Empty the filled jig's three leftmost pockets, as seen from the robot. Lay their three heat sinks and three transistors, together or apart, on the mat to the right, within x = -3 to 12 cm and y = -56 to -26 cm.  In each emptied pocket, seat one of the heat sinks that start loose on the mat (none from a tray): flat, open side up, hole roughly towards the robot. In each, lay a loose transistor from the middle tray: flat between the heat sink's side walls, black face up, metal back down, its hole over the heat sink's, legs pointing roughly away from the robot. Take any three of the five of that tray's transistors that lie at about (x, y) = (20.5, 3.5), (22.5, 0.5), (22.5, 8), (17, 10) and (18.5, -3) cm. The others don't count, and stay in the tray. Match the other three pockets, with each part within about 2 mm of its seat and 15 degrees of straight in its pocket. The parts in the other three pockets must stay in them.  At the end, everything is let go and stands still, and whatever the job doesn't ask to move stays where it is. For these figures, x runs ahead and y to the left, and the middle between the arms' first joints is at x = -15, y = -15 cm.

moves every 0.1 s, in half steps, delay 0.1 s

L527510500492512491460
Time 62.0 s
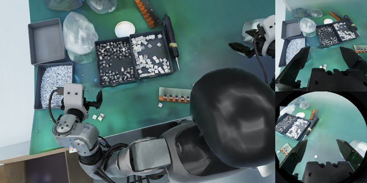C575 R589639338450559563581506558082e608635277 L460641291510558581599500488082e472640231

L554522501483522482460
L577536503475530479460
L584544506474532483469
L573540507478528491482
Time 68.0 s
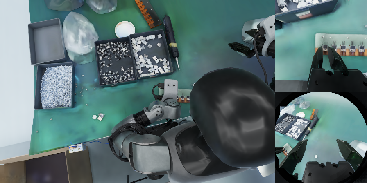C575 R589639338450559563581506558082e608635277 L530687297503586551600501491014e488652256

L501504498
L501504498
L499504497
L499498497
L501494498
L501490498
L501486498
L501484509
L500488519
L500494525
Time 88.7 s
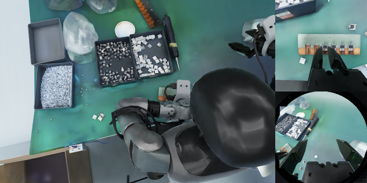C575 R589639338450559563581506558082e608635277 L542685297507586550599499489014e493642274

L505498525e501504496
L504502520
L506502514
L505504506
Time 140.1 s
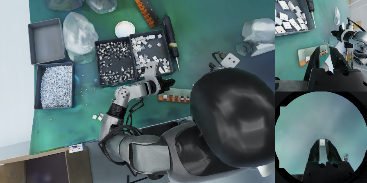C575 R588684321528588539574506433014e604643267 L535665308583542537551416482024e480647253

R418438499531462575490e524496436 L489434515501500410500e528522498
R406426497542462580490e493522418 L488436513502498415500e537526501
R406416499550464581490 L486442510502496421500
R409406496556466575490 L491458508502496442500
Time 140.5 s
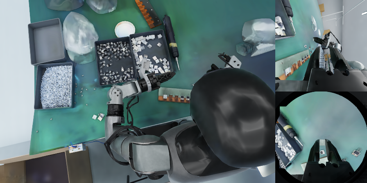C575 R573675320477579556571553454014e606643255 L534653311592495538503402480024e483650253

R411406490559468571490 L505466504502498454500
R401402481562468570490 L506480500500498473500
R398402476562468568490 L504492499500498487500e520510498
R400406470556466560490 Le515508499
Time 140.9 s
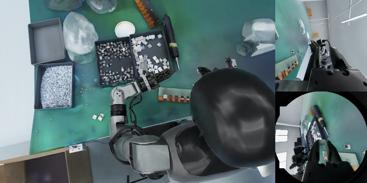C575 R557659318440537571544589491014e600647244 L535649312589477540485404479024e486652253

R404416465549464551490e457518490
R418438468535468536490e465518504
R433458472522470522490 L504500495
R458478480511480512490 L503500497
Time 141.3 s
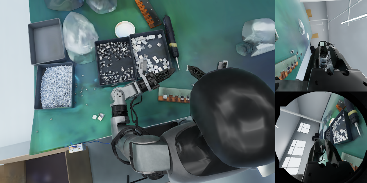C575 R544648314423505564522596519014e594649243 L535649312589477540485404479024e488652253

R475488486504488508490 L503498497
R488494490500496506490
R490494493501496504490
R490494493
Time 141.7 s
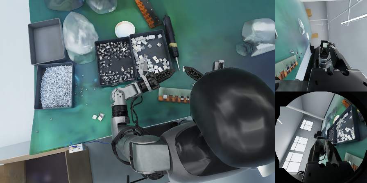C575 R542647313421503561520596522014e594650244 L535649312589476540484404479024e488652253

R490492493501496504490
R494494494
R495494496
R497494497
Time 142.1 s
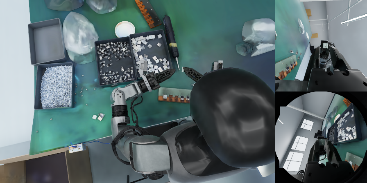C575 R541647313420502560519596522014e594650244 L535649312589476540484404479024e488652253

hold
hold
hold
hold
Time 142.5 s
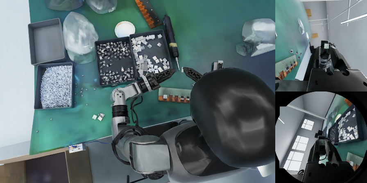C575 R541646312420501560518596522014e594650244 L535649312589476540483404479024e488653253

hold
L506496500
L513492500
L519488500
L521486500
L521490500
